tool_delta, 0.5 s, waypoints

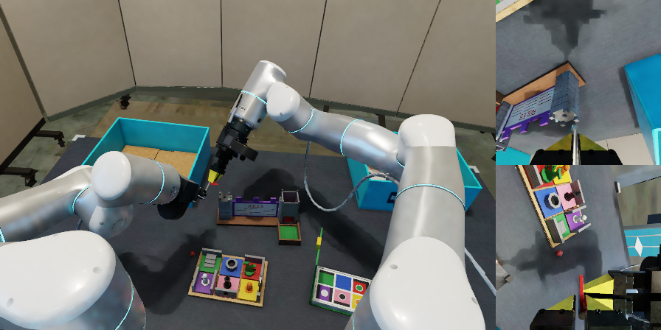R -83 705 734, -42 67 -61, -38 -74 -55, 9. L -105 729 702, 38 74 55, -82 0 57, 5. Camera 911, 2 66 75, 100 -4 0

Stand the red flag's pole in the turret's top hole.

R500501499500500500491 L500501499500500500515
